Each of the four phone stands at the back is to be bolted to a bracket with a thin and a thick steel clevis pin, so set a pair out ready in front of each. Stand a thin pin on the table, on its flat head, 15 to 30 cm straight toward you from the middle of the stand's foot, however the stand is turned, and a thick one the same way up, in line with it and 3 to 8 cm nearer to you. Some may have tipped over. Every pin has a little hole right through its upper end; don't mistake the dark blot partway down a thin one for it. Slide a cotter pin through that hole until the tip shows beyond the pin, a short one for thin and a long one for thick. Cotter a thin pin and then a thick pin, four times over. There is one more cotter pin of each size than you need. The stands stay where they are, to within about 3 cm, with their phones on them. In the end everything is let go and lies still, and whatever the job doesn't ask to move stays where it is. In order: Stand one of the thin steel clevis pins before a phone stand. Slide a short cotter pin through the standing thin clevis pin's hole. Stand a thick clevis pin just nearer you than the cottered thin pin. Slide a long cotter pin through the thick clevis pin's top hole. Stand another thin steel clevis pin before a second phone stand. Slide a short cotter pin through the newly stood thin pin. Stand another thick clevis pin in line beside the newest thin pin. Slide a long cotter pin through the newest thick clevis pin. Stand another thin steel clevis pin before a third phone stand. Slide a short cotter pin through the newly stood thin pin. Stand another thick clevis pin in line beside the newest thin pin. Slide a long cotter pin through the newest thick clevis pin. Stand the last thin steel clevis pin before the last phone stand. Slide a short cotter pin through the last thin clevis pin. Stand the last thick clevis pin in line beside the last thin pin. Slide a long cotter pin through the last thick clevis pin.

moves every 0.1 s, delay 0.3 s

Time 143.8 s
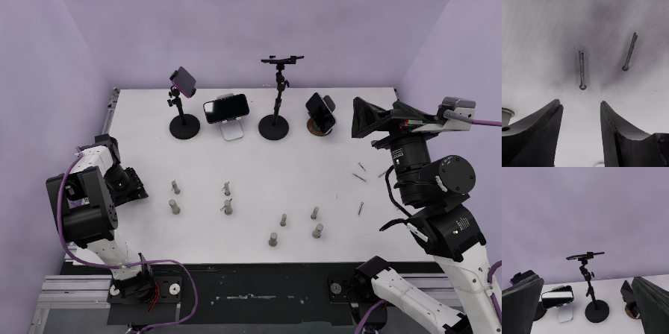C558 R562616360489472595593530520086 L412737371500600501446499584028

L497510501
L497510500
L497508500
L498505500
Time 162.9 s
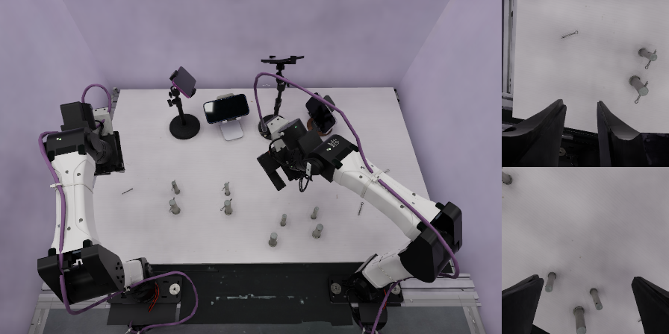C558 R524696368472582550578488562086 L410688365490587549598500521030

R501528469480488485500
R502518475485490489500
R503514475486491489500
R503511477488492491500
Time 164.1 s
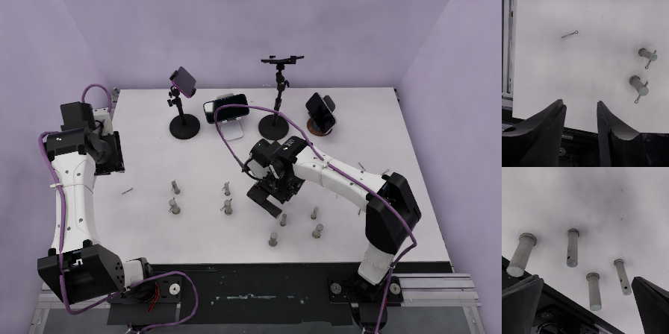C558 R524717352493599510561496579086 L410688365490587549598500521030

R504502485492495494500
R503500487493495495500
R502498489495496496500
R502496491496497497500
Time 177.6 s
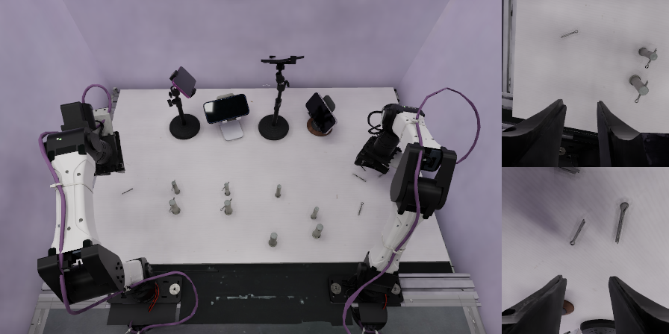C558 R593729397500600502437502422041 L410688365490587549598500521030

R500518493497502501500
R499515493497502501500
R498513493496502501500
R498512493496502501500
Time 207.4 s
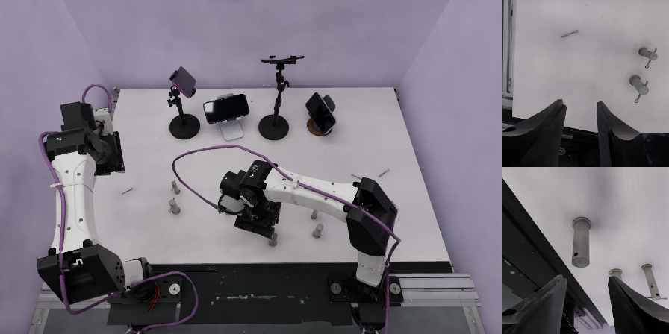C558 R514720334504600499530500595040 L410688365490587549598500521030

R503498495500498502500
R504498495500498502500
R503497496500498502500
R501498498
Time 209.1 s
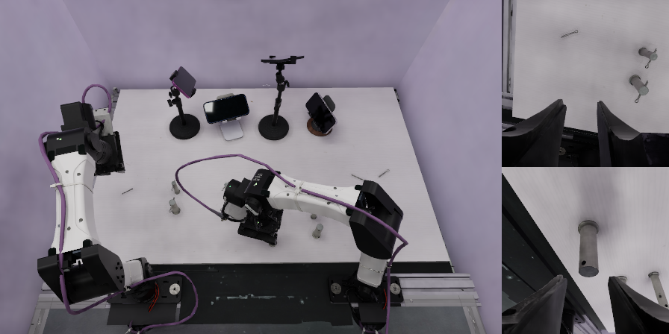C558 R516724331502600499528500596040 L410688365490587549598500521030

R499514501500506499500
R499515501500505499500
R499515501499506498500
R499513501499505498500
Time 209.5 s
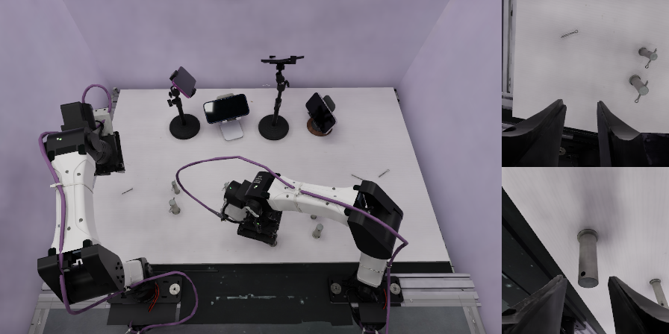C558 R515727331500600500529500596040 L410688365490587549598500521030

R500511501499505498500
R501509501499504498500
R501508501499504498500
R501507501499504498500
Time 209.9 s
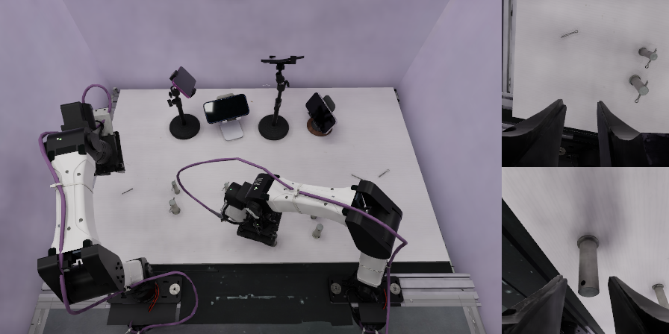C558 R515729332499600501530500595040 L410688365490587549598500521030

R501507501499504498500
R502506501499504498500
R502505501499503498500
R501502500
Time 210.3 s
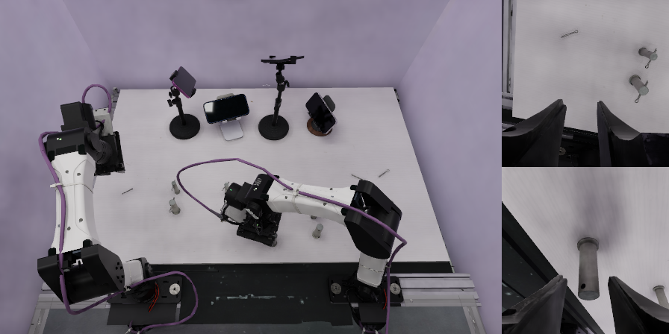C558 R515729332499600501530500595040 L410688365490587549598500521030

hold
hold
hold
hold
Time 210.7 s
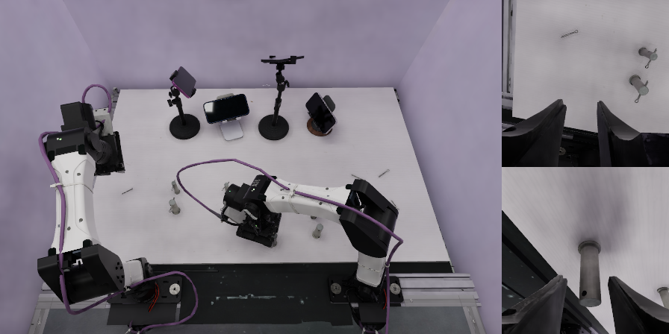C558 R515731331501600500533500595040 L410688365490587549598500521030

R500499500500500500460
R500499500500500500460
R500499501500500500473
R500499501501500500481
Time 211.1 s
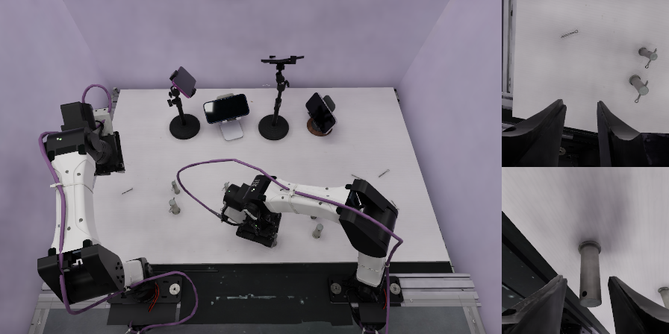C558 R515731331501600500533500594034 L410688365490587549598500521030

R500499501501499500481
R500499501501499500481
R502492505501504500490
R503485509500508500490
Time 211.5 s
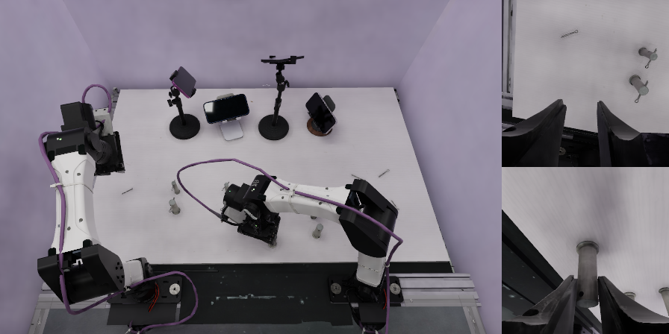C558 R515731331501600499533500594019 L410688365490587549598500521030

R504485516500515500490
R504484522501520501490
R504488523501524501490
R504491522501525500490
R502493520501525500490
R502494520501525500490
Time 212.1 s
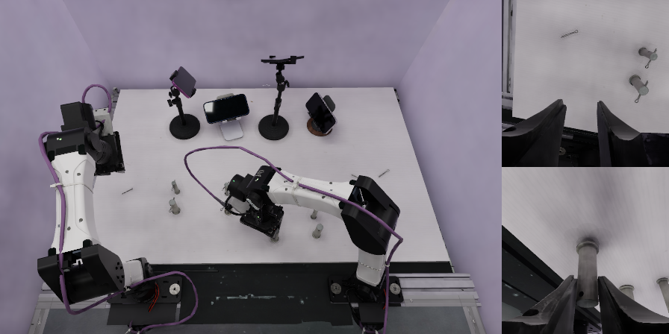C558 R517729336501600499546500589019 L410688365490587549598500521030

R502494520501526501490
R501494521501526501490
R501493522501527501490
R500494522501527501490
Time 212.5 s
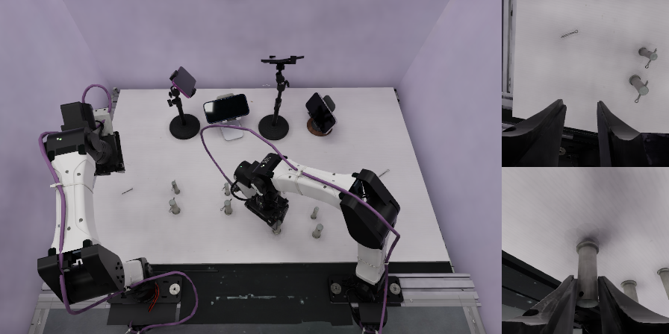C558 R519728342501600499567500575019 L410688365490587549598500521030

R501494521501526500490
R501495522501526500490
R501496521501524500490
R501497520501522500490
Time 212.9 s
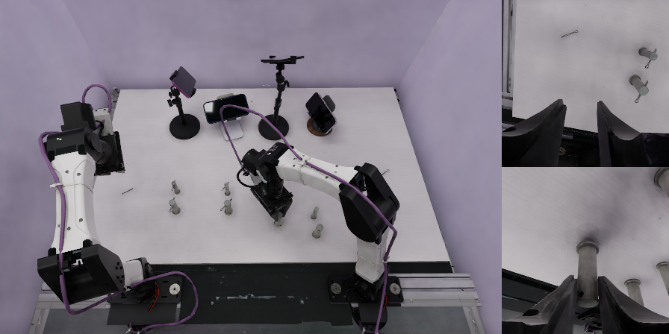C558 R520728349501600499584500555019 L410688365490587549598500521030

R501497517501518500490
R499496513502513501490
R498498509502509501490
R497500507502506501490
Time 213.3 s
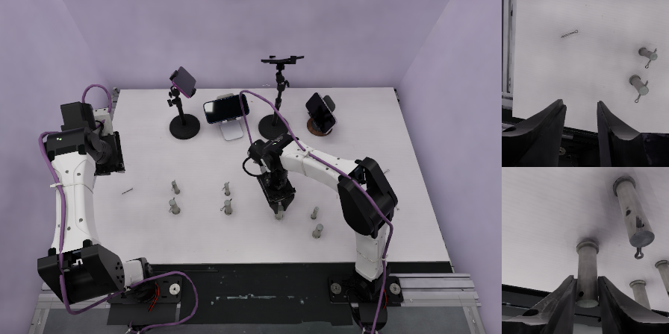C558 R522729355501600498594500534019 L410688365490587549598500521030

R497502505502505500490
R498505506502505500490
R498506506502504501490
R499505506502503500490
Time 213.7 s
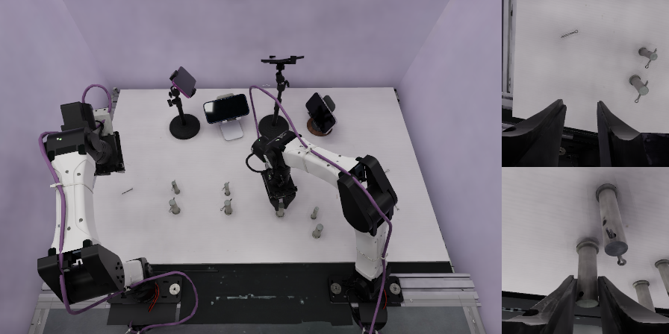C558 R523730356501600498597499525019 L410688365490587549598500521030

R500504503
R501503502
R501503501
R501503501
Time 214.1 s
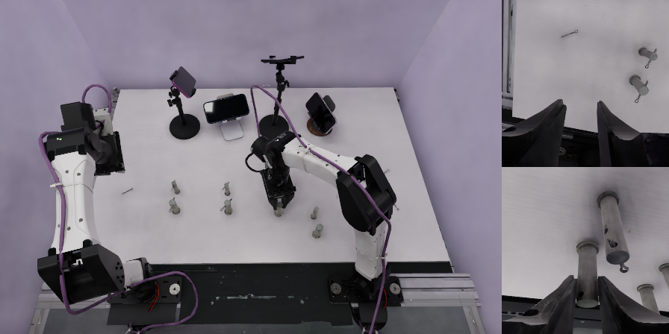C558 R522731357500600499598500522019 L410688365490587549598500521030

R501502501
R502502501
R502502501
R501502501
R501502501
R501502501
R502502501
R502502501
R502502501500500500536
R501502501500500500536
R501501500500500500533
R498498500
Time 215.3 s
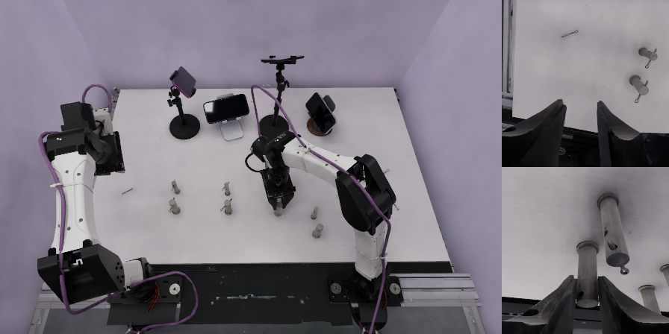C558 R522731358500600499598500521020 L410688365490587549598500521030

R497497500
R497497499
R497497500
R497484499
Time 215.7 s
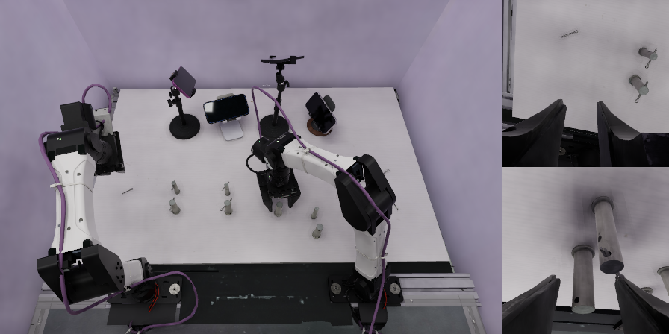C558 R523732358502600500598498521054 L410688365490587549598500521030

R498472499
R502455501500496501500
R507442503500493502500
R522446505500488501500
R535453506499484501500
R544461505499480500500
R546467507499477501500
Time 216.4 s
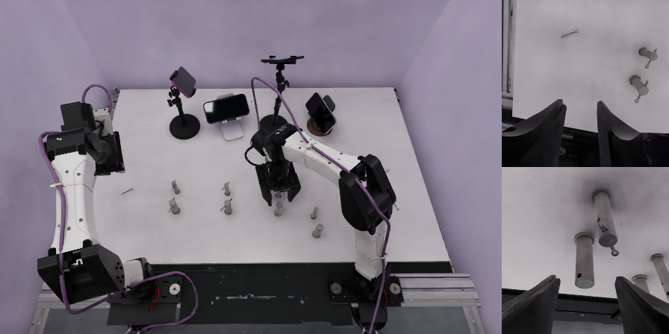C558 R523722361501600500597499523054 L410688365490587549598500521030

R544471509501475502500
R540474510502475502500
R540477511502474502500
R542480511501472502500
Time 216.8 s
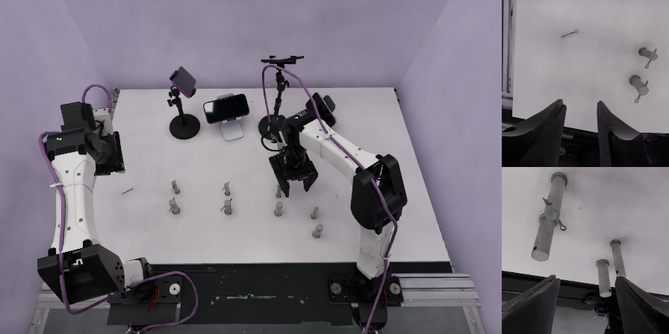C558 R535716363503600498594498533054 L410688365490587549598500521030

R538483510501474502500
R538484510502473502500
R539484510502472502500
R534485508502475502500
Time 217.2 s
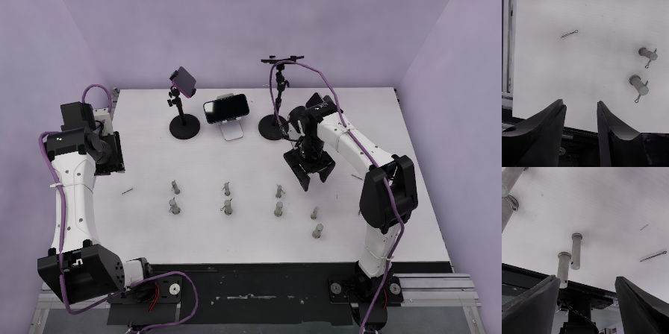C558 R548713368502600497587499550054 L410688365490587549598500521030

R536487508501473501500
R538488509501472501500
R533489507501475501500
R535489508502474501500
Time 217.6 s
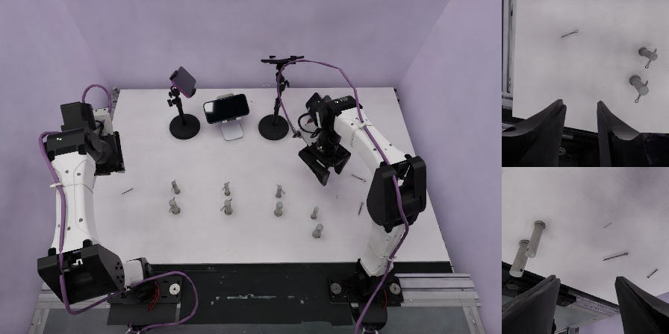C558 R560712373501600498576500565054 L410688365490587549598500521030

R537490509502473501500
R532490508502475501500
R533491509502474501500
R536492511502473501500
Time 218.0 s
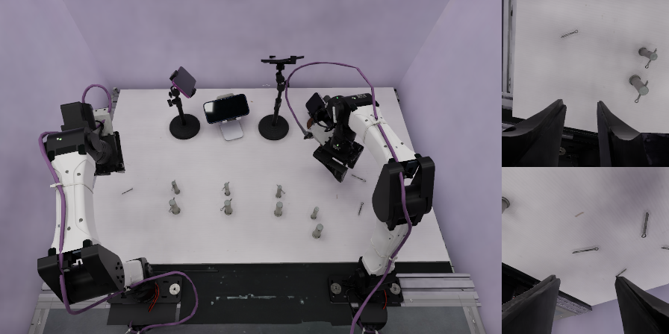C558 R572712376501600497561501580054 L410688365490587549598500521030

R531492511502475501500
R532495513502474501500
R534497516502473501500
R530498516502475501500
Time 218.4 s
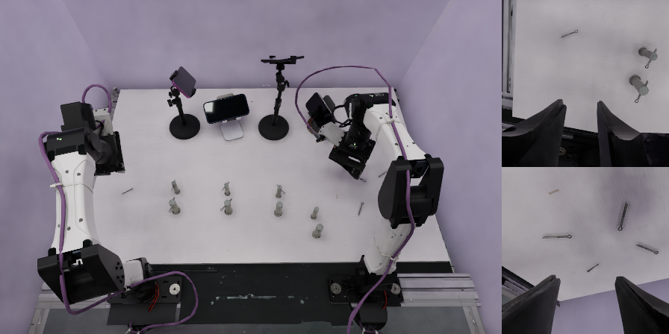C558 R582712379501600497547502588054 L410688365490587549598500521030

R532502519502474500500
R534507521502474500500
R532507521502475500500
R532512522503475500500
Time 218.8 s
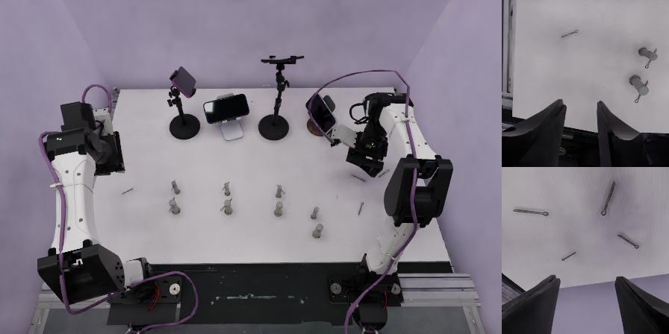C558 R593712381500600497530503595054 L410688365490587549598500521030

R532515523503474500500
R532517523503475500500
R526525520502475500500
R520528517502477500500
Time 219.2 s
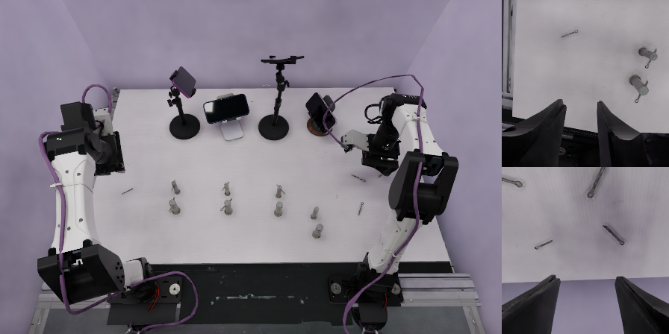C558 R604716385500600497513503599054 L410688365490587549598500521030

R514527513502480500500
R509526509501482500500
R505519507500486501500
R502517505500489501500
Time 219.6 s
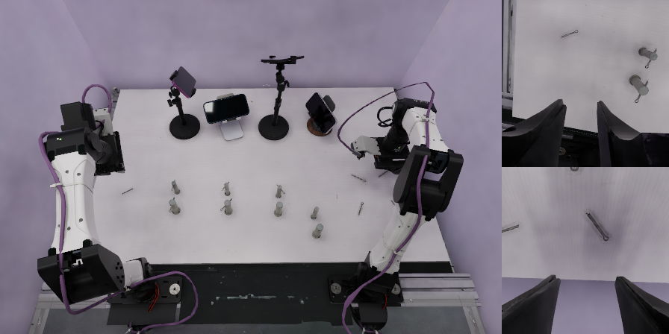C558 R613723389500600499495501600054 L410688365490587549598500521030

R500515503500491501500
R498516501499492501500
R498516499499493501500
R499515499499494501500
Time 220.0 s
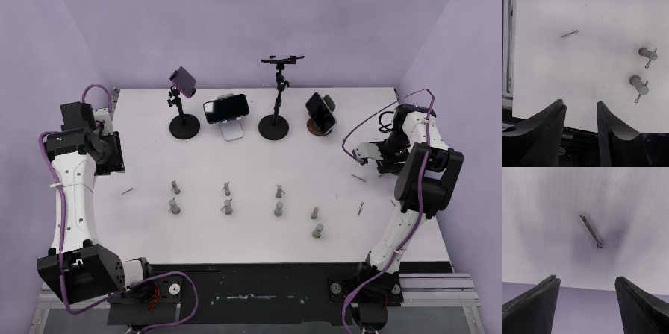C558 R615729391501600500485500599054 L410688365490587549598500521030

R498515499499495501500
R498514499499495501500
R498513499499495501500
R498511498498495501500
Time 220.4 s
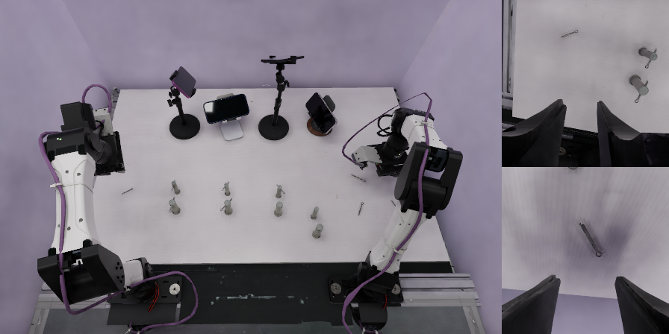C558 R615732391501600500481500598054 L410688365490587549598500521030

R498508498498496501500
R498506498498496501500
R498504497498497501500
R498504497498497501500
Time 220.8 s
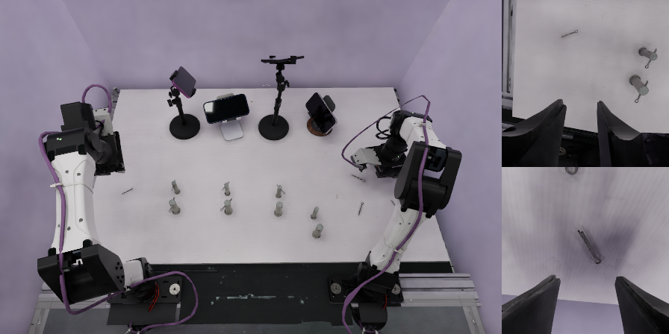C558 R615735392501600500480500598054 L410688365490587549598500521030

R498504497498497501500
R498504497498497501500
R498503497
R498502497
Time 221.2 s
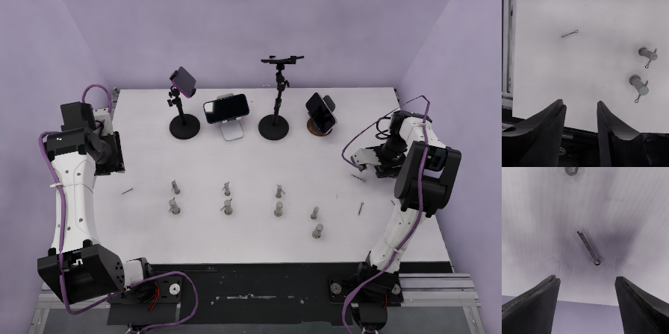C558 R615735392501600500479500598054 L410688365490587549598500521030

R499501497
R499501498
hold
hold
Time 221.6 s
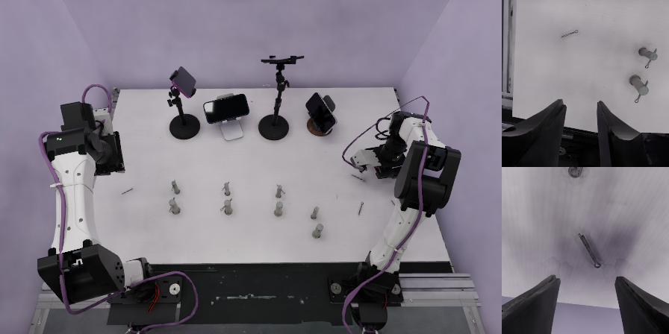C558 R615736392501600500477501597054 L410688365490587549598500521030

R500505499500500500493
R501509498500500501493
R501511498500500501494
R502510501
R502509504
R502508504503500500500
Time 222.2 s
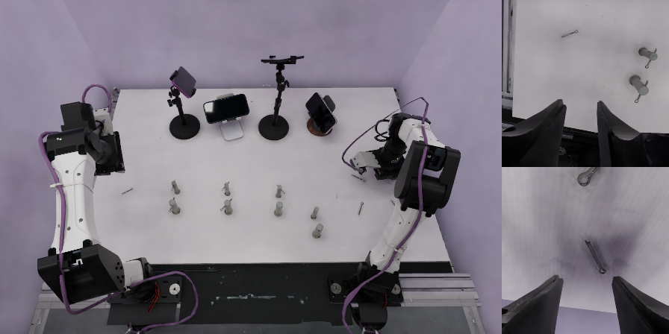C558 R615737390500600497477503597048 L410688365490587549598500521030

R501509504
R501507504
R501505504
R501505503
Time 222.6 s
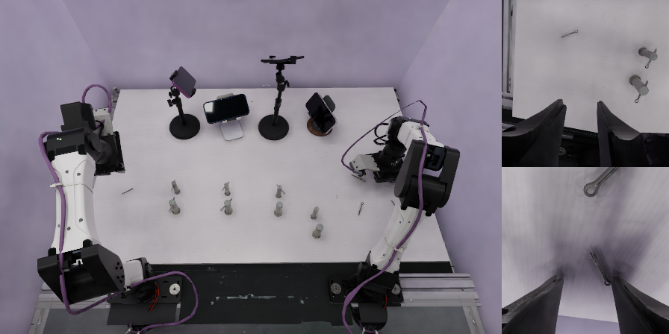C558 R615740389500600497477503597047 L410688365490587549598500521030

R500505503
R500505502
R500505502
R500505502
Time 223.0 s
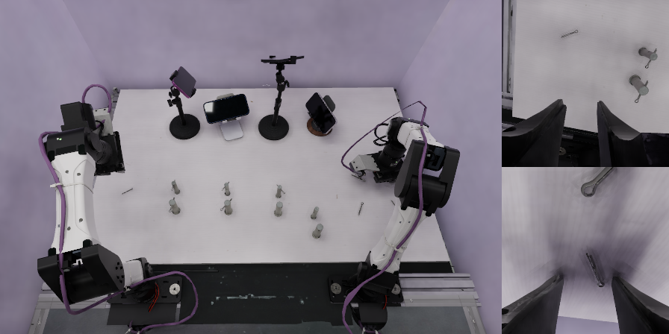C558 R615741390500600498477502597047 L410688365490587549598500521030

R500505502
R500505502
R500505502
R500505502
R500505502
R500505502
R500505502
R500505502502500501460
R500505502502500500460
R499505500501500501464
R498504496499500501492
R498504496498500501494
R498504495498500501494
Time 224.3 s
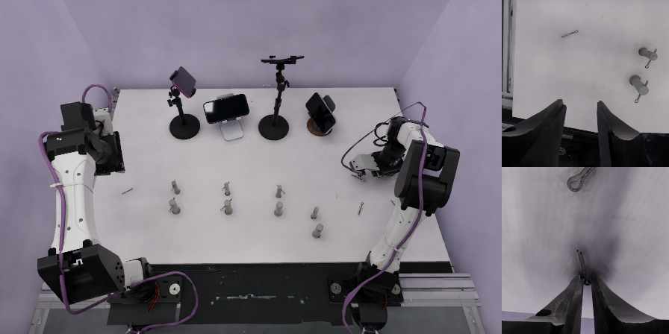C558 R616741392501600501477499597007 L410688365490587549598500521030

R498504496498500501494
R498504496
R498504496
R498504496
R498504496
R498504496
R498504496
R498504496
R498504496
R499504496
R498504496
R498504496
R498504496
R498504496
R498493495499502501494
R497482495499504501494
R490468490499508501494
R482455486499512501494
R474448483500516501494
R467443487505518499494
R464445490507518498494
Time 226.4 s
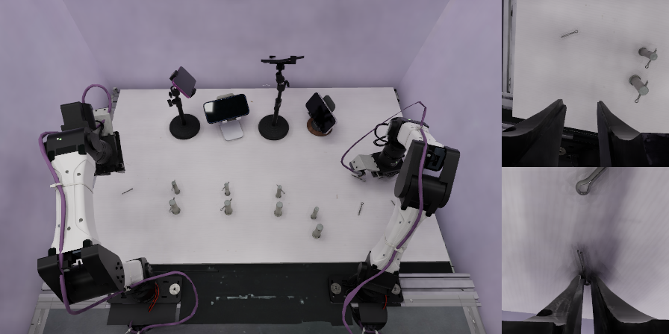C558 R615741389500600497479503598006 L410688365490587549598500521030

R463454487507520499494
R461464481506522500494
R461472478504523500494
R459474479505524500494
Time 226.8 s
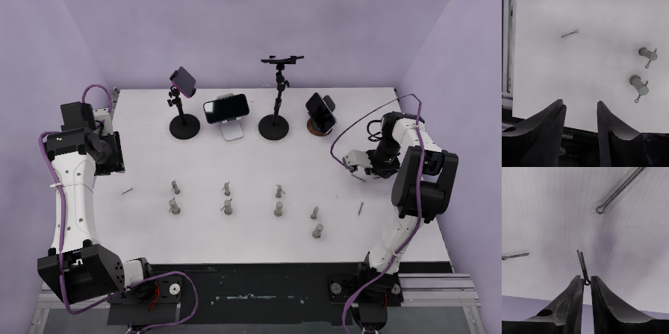C558 R606730384500600495490505599006 L410688365490587549598500521030

R458475481506524500494
R459477481507525500494
R458479481507525500494
R458480481507526500494
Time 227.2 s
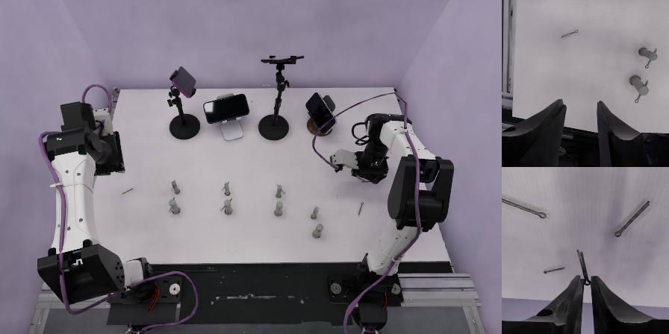C558 R595726376501600493505506600006 L410688365490587549598500521030

R459482482507525501494
R459484482507526501494
R458485481507526501494
R458485482507526502494
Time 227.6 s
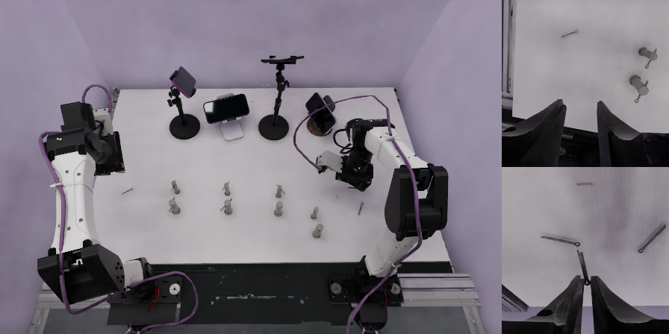C558 R583724369502600493522506597006 L410688365490587549598500521030

R456485482508525502494
R456486482508526502494
R455486482508526502494
R454487483508526503494
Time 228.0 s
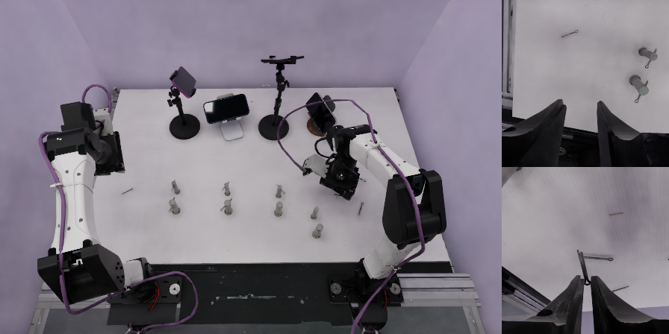C558 R571724361503600493539505592006 L410688365490587549598500521030

R454488482507526503494
R455489482507525503494
R454490482507524504494
R454491482507523504494
